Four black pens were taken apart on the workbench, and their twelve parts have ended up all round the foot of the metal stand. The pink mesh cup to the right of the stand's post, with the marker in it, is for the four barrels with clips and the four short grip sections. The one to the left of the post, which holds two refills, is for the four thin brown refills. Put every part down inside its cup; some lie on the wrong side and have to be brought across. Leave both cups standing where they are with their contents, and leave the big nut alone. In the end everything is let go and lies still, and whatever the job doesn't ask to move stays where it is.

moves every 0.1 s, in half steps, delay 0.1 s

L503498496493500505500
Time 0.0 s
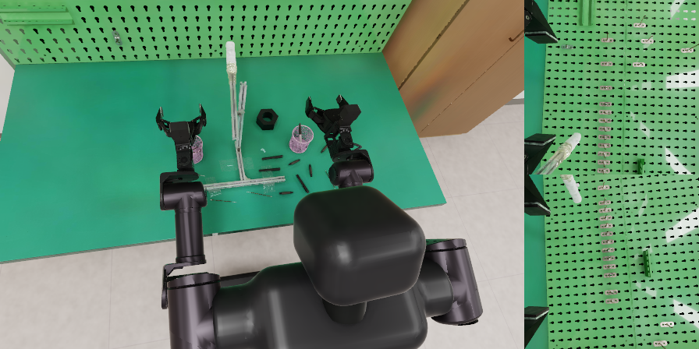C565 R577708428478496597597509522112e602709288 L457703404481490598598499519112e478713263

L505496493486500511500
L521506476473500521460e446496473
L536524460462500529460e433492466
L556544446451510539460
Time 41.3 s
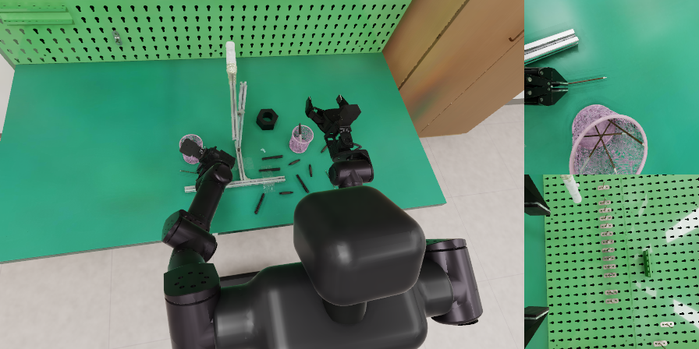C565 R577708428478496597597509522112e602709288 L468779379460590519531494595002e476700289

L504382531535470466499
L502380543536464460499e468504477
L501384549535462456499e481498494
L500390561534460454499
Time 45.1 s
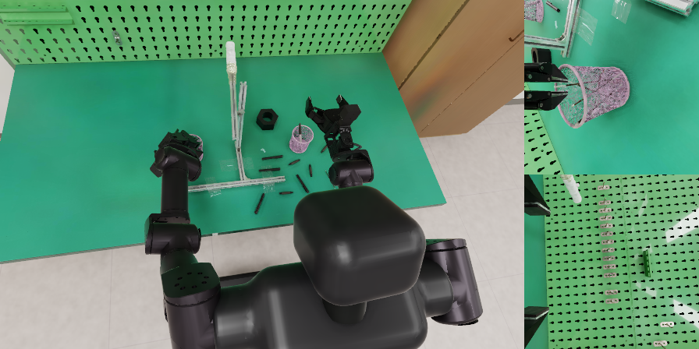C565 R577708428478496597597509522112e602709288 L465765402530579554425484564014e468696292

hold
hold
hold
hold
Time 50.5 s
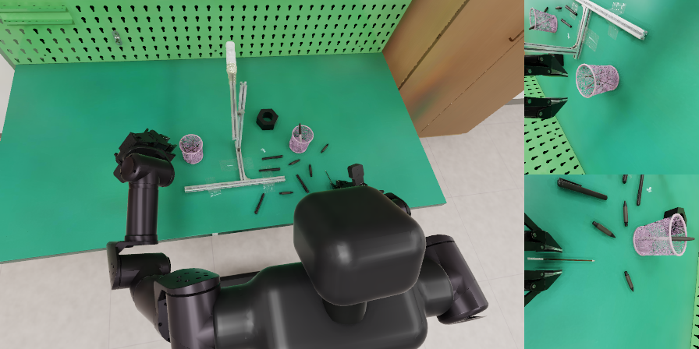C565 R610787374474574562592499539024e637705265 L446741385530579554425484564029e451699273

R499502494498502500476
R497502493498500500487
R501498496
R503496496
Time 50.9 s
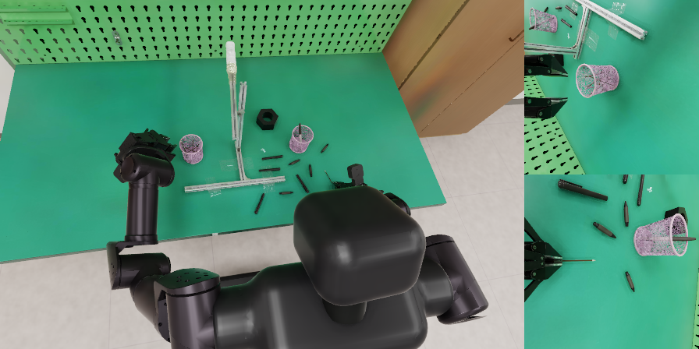C565 R610787373474574562592500539001e637705264 L446741385530579554425484564029e451699273

R502498498
R504498501
R504498501
R504498501
R504498503
R504498503
R504498503
R504498503
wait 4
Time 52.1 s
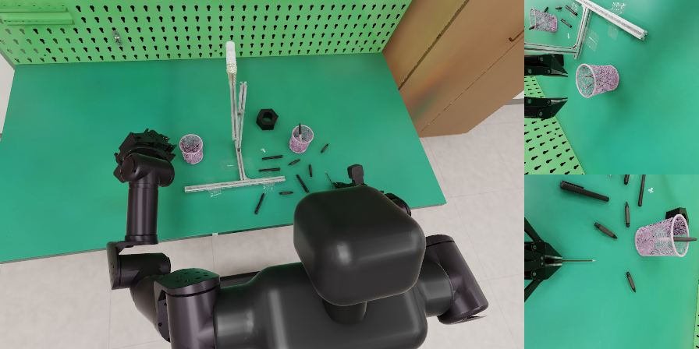C565 R610787372475575561592500539001e638705264 L446741385530579554425484564029e451699273

R500484500
R500470500498500500500
R502448492491500496524
R505432485485500493524
R504438491489498496517
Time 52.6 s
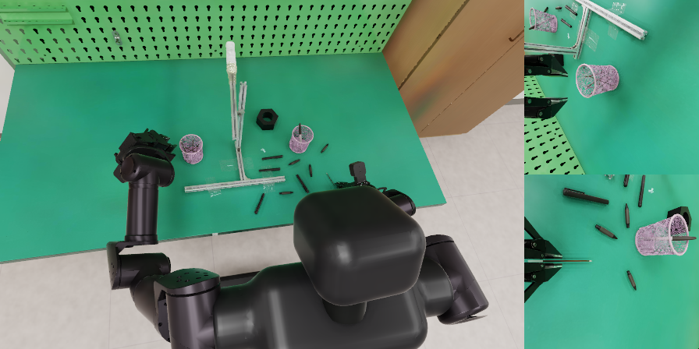C565 R611779370478580555593500538020e641703264 L446741385530579554425484564029e451699273

R503458494493498496505
R500480498
R495490505
R496496501
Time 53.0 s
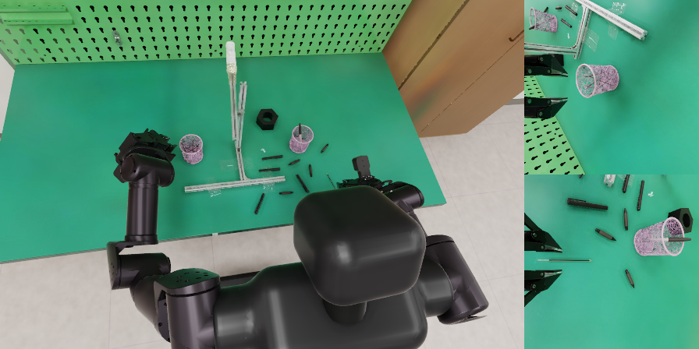C565 R612774369479583552592499538024e643702265 L446741385530579554425484564029e451699273

R496498501
R496498501
R496498501
R496498501
R496498501
R498510500
R498522498502498502500
R499542496
R499558496500496500500
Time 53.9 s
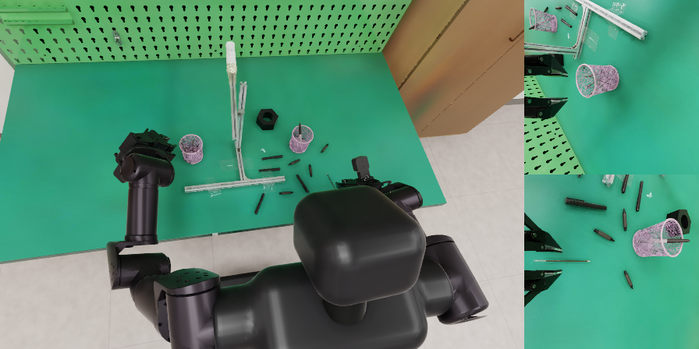C565 R612778369478582553592500539024e642702265 L446741385530579554425484564029e451699273

R496554499
R498542502
R497526506
R495516503
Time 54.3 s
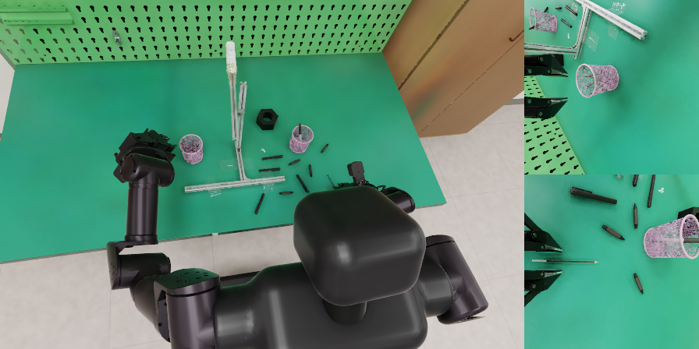C565 R611786370477582553591500541024e640703266 L446741385530579554425484564029e451699273

R498510502
R498510500
R500508500
R498504500
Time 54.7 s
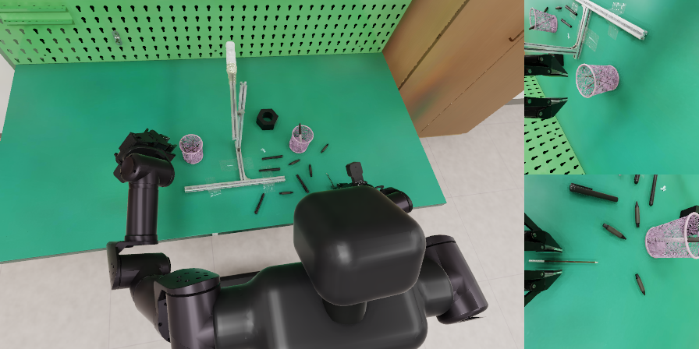C565 R611787370477581553591499541024e639704267 L446741385530579554425484564029e451699273

R499504496
R501504496
R501504496
R501504496
R501504496
R501504496
R501504496
R501504496
R501504496
R500504498
R500504498
R501502496498500500476
R501502496498502500476
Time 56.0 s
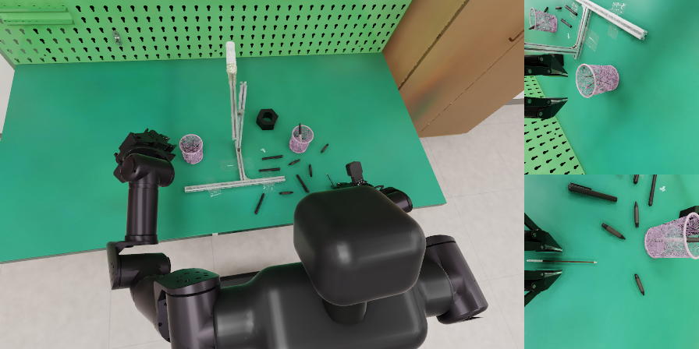C565 R611787371477581553591499541015e639704267 L446741385530579554425484564029e451699273

R499502496498500502486
R497502495
R497502495
R498502498
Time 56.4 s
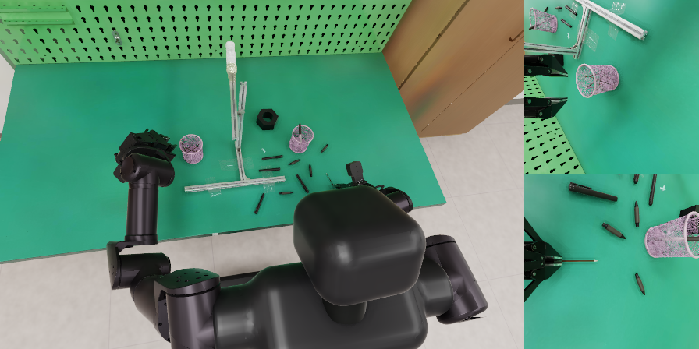C565 R611787370477582553591500541001e639703267 L446741385530579554425484564029e451699273

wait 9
R498488498
R499474496
R508446491502500498524
R518424491504502499524
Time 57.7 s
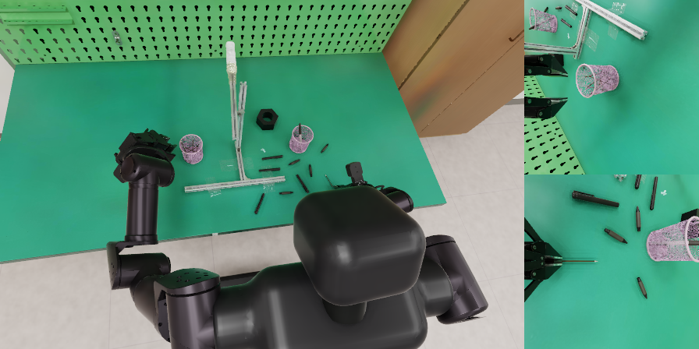C565 R610785368476583551591502541004e640703266 L446741385530579554425484564029e451699273

R516438491504502499517
R513458494504500499505
R508476500
R507486505
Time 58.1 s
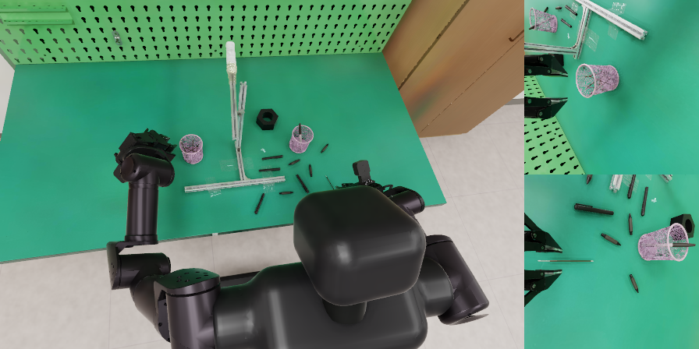C565 R612776365476582552591501541024e644701262 L446741385530579554425484564029e451699273

R503490507
R503490507
R502490509
R504490509
R503492507
R501494506
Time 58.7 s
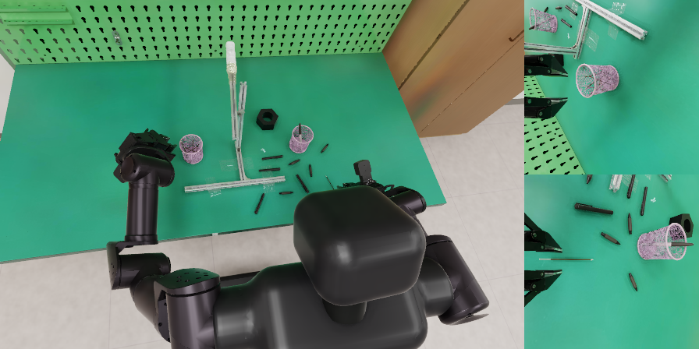C565 R613775365476582552591501541024e645700262 L446741385530579554425484564029e451699273

R501496504
hold
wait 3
R498510498
R494520497498498498500
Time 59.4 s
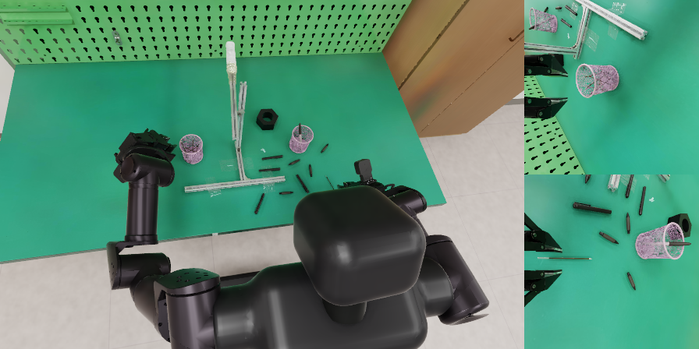C565 R613775366476581553591500541024e644701262 L446741385530579554425484564029e451699273

R491542496
R488552500500496500500
R490550500
R494542501
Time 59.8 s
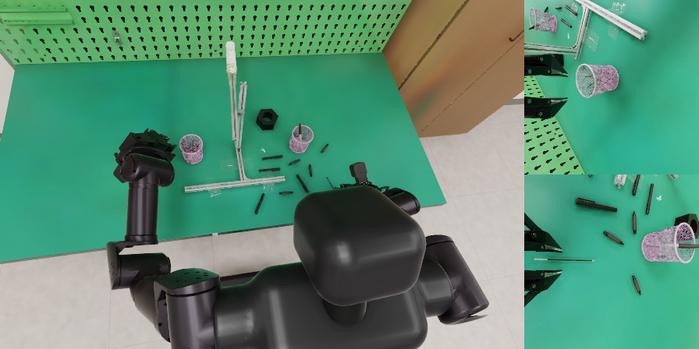C565 R611782366476582552591499542024e643702263 L446741385530579554425484564029e451699273

R493526503
R494518501
R496512501
R496510499
